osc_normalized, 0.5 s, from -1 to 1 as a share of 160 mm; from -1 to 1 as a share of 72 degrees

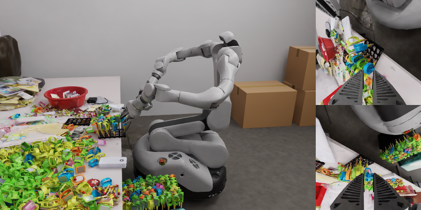R 300 46 154, 49 59 -64, -77 64 0, 26. L 391 243 142, 56 -44 -70, -31 67 -67, 26. Base. Camera 258 1865 829, -5 -94 -34, -100 5 0

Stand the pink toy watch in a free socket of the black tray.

[0.000, 0.000, 0.000, 0.000, 0.000, 0.000, 0.57, 0.182, 0.223, -0.059, -0.290, 0.231, 0.447, 0.57, 0.000, 0.000, 0.000]
